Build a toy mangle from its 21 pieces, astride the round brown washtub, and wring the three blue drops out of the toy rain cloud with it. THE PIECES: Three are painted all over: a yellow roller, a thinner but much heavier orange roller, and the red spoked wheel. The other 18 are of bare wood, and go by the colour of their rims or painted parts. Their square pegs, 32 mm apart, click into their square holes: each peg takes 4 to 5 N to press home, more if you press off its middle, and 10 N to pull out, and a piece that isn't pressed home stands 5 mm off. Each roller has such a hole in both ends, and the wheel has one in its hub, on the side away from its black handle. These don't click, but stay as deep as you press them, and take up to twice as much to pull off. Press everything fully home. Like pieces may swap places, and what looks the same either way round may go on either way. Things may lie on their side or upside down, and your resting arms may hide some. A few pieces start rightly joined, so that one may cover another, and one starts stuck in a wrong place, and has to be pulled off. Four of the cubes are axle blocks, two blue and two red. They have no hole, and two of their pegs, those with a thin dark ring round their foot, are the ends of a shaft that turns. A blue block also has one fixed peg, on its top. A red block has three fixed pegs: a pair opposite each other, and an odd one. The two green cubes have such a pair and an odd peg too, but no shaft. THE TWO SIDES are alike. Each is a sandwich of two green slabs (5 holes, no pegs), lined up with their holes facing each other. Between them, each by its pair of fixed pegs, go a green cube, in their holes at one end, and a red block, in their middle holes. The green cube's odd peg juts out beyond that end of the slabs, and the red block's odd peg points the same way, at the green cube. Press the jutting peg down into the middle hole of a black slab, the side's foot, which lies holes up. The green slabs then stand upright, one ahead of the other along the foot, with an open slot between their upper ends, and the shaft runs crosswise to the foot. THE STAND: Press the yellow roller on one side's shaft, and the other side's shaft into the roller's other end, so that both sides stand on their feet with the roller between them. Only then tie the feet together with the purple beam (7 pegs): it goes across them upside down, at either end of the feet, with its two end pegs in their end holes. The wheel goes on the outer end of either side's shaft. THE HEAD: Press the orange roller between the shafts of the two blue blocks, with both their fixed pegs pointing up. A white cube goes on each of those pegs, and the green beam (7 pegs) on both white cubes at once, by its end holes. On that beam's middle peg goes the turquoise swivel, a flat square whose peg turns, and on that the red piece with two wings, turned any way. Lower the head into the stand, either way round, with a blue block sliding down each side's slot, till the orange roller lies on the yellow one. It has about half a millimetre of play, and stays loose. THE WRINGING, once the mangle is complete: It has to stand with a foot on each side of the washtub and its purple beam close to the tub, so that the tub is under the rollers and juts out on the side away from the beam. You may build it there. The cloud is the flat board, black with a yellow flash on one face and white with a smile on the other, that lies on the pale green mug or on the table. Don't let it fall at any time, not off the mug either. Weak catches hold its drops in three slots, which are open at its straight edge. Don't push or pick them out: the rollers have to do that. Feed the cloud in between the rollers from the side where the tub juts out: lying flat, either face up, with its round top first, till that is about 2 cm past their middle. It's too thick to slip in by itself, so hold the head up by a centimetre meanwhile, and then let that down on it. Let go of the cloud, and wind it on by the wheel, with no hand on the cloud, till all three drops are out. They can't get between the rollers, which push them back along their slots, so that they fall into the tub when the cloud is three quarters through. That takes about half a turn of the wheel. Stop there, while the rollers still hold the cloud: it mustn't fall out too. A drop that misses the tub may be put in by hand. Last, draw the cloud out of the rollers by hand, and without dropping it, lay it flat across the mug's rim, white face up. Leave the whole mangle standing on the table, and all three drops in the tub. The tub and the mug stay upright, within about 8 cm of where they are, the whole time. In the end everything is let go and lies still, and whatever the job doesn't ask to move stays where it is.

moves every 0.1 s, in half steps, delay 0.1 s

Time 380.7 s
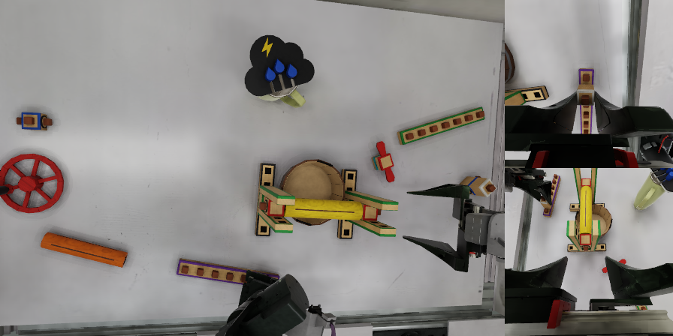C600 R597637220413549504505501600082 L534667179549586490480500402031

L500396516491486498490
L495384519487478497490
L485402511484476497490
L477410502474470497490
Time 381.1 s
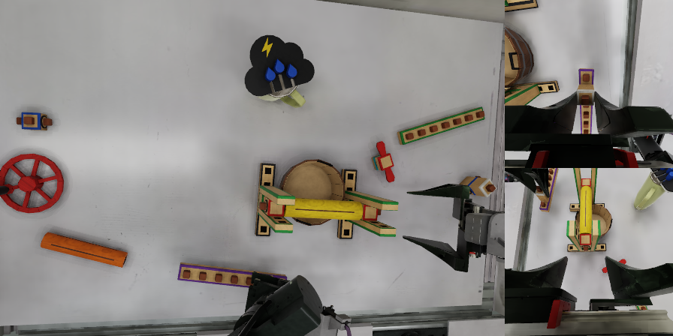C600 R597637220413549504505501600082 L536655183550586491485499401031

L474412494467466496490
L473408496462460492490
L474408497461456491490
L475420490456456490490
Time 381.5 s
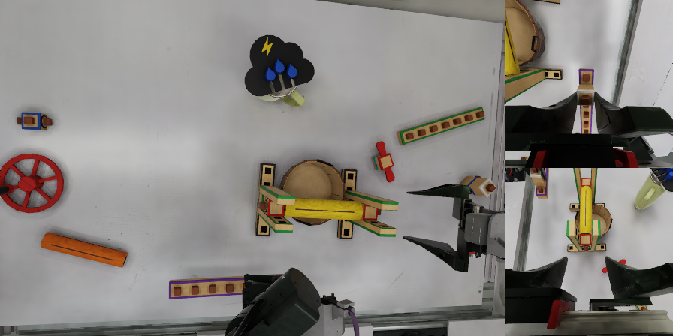C600 R597637220413549504505501600082 L532645186552585492503488401031

L474426484454456490490
R497488503501500498469 L477434484454458490490
R493478505503498500469 L479438485453458488490
R487450515510498498478 L482442488453458488490
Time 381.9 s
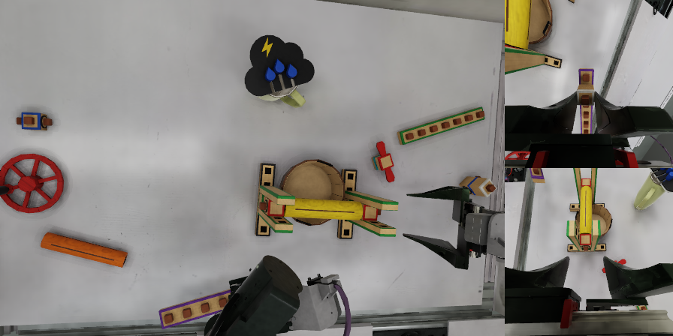C600 R597637220413549504505502600063 L528636188556582490525472407031

R483424527517498498500 L482442488455456486490
R472404537527496496500 L487446487457458486490
R466400535528496497500 L490448487459462484490
R468412526525498497500 L495454488466470485490
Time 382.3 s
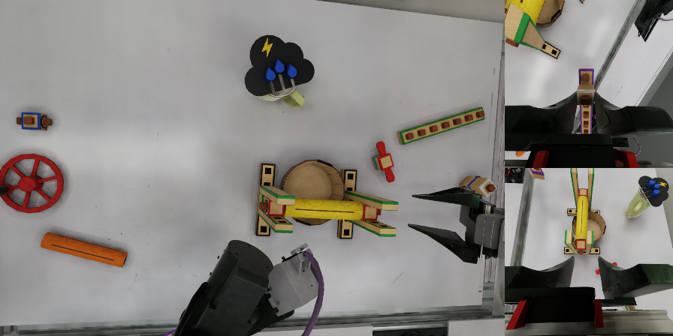C600 R594629223413549505503494600051 L524632189560579489543456421031

R465410523528498497500 L496454492466470485490
R461408525533498498500 L495454493467470483490
R463412526533498498500 L496456492469472485490
R457408527537498499500 L495456493469470485490
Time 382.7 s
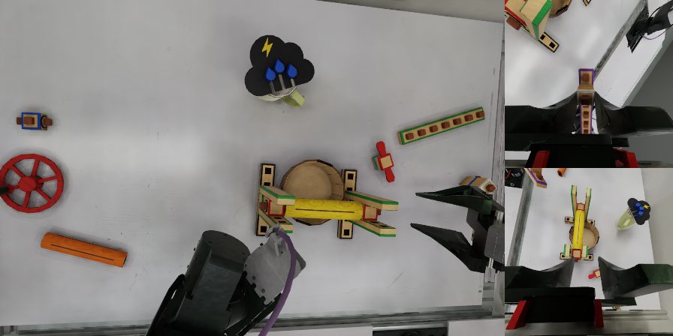C600 R588619225413548507499484599051 L521629190564576488553445436031

R453406529541498500500 L497456495468470482490
R457414527540500499500 L498458496470472483490
R452410528543500501500 L496458499468470482490
R447408529544500503500 L497458497467470481490
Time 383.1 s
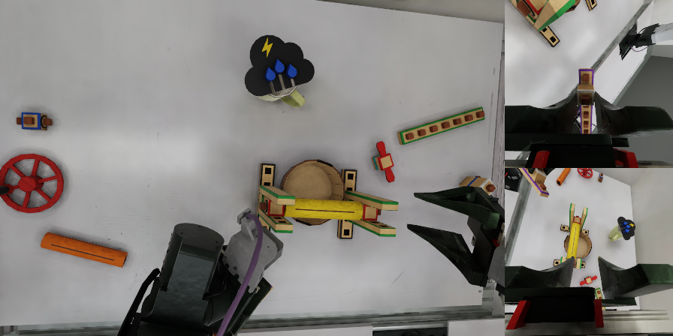C600 R580610226412546509495472596051 L519627191568573489560437451031

R452416530542502503500 L498458499470472480490
R443414528543502504500 L497458500468470479490
R437414526545502506500 L496460502467468478490
R451424525539504506500 L497462500470472480490
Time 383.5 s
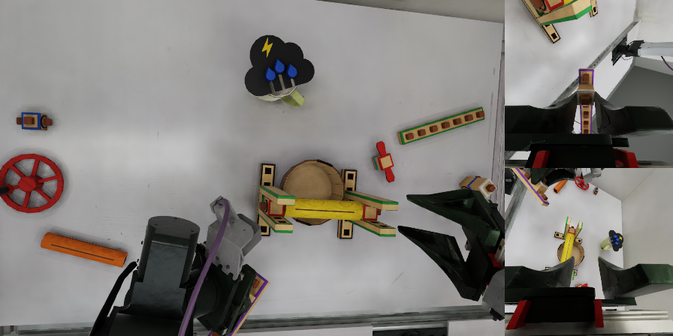C600 R571602227410542511492460591051 L517626194572569491563430468031

R449432521536504506500 L496466499468472479490
R457444521532506508500 L497470497468472479490
R458456520528508507500 L497470497468474479490
R458462517525506507500 L497474495468474479490
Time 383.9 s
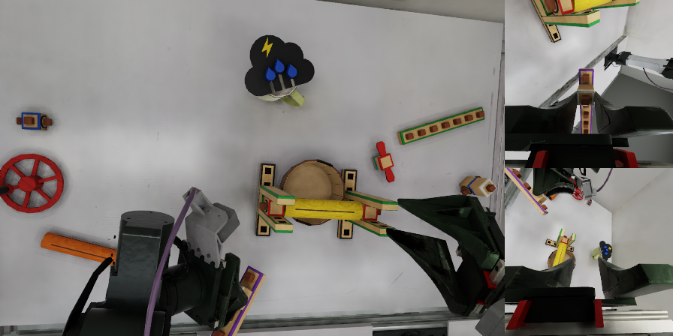C600 R563596226408537513491449585051 L515624196576565495564425484031

R465462518524508509500 L499478494471478479490
R474462520522510508500 L499478492472482480490
R479464519521510506500 L501478493477484481490
R482462519521510506500 L504478493480486484490
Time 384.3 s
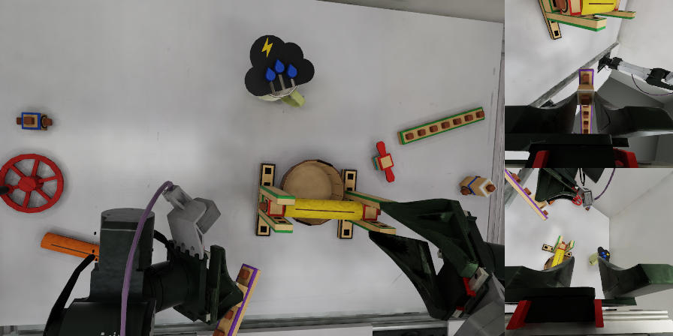C600 R557595226407534513491445583051 L513624197578562497562421498031

R483464517521508506500 L502478491481486482490
R487468515516508505500 L503478490483488483490
R499468517515510504500 L506476489489494485490
R508470519512512502500 L510476488495500488490
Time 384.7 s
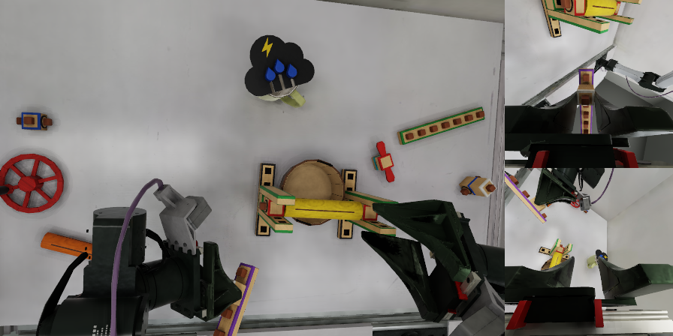C600 R554594226406532513492442581051 L513624198580560497560421506031

R510472519512512502500 L510476488497500487490
R510472519512512502500 L510476488497500487490
R507472516512510502500 L510476488497500487490
R507472516512510502500 L510476488496500486490
R507472516512510502500 L511476486495500488490
R507472516512510502500 L511476486495500488490
R507472516512510502500 L510476488495500488490
R507472516512510502500 L510476488496500486490
R506472515512510502500 L510476488496500486490
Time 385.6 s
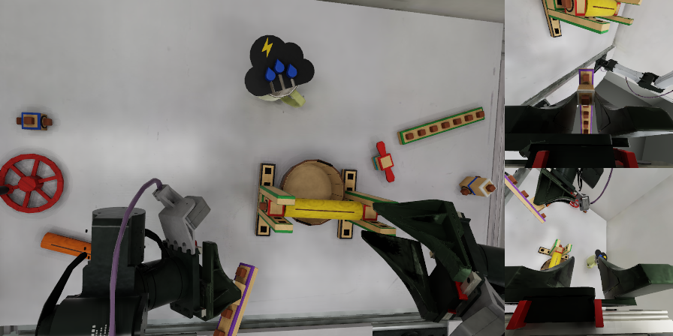C600 R554594226406532514492442581051 L512624198580560497560421506031

R504476511509508502500 L510476488496500486490
R504482508506504502500 L510476488495500488490
R502490507 L510476488495500488490
R499494507 L510476488496500486490
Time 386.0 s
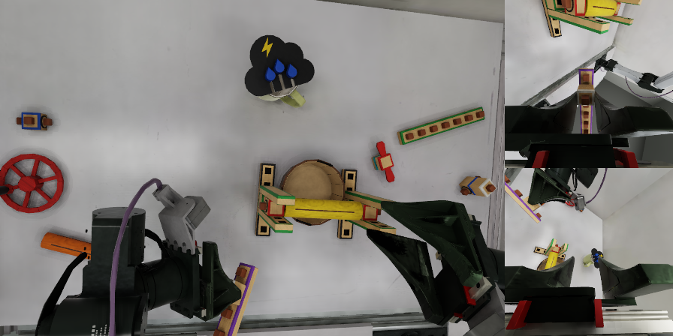C600 R555592227407531518495439579051 L513624198580560497560421506031

R499494507 L510476488496500486490
R501494506 L510476488497500487490
R501494506 L510476488496500486490
R499494507 L510476488496500486490
R501494506 L510476488495500488490
R501494506 L510476488495500488490
R501494506 L510476488495500488490
R501494506 L510476488497500487490
R501494506 L510476488497500487490
R501494506 L509478489496500489490
R501494506 L509480489496500489490
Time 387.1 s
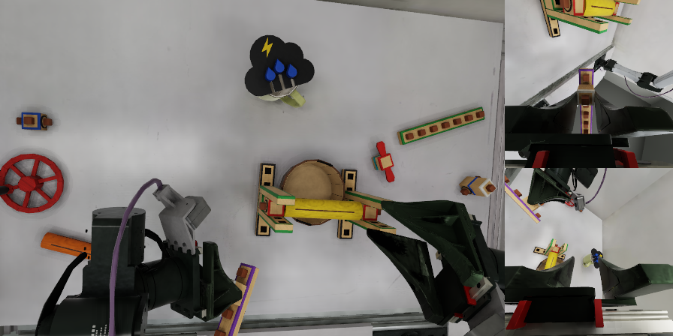C600 R555591227407531518495439579051 L513624198580560497560420506031

R501496506 L507480488498500490490
R501496506 L507480488498500490490
R501496506 L507480488498500490490
R501496506 L506480489498500490490
R501496506 L506480489498500490490
R501496506 L506480489498500490490
R501496506 L506480489496500492490
R501496506 L506480489496500492490
R501496506 L506482489498500493490
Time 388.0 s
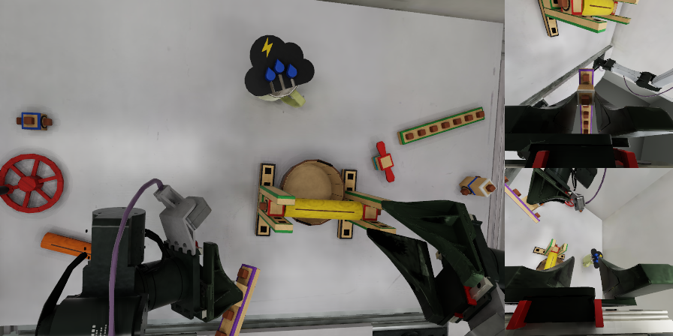C600 R555591227407531518495439579051 L513623197581558497559419507031

R501496506 L505484491498500493490
R499496504 L505484494499500494490
R500498503 L505486494499500494490
L504486493499500494490
